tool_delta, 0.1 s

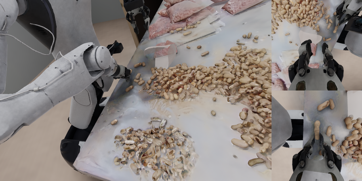R -189 444 610, 15 81 56, 97 -1 -25, 16. L -66 292 697, 4 92 -40, -100 6 4, 33. Camera 476, -21 65 73, 95 31 0

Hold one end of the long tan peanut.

R495498508500500500493 L499499499500500500499
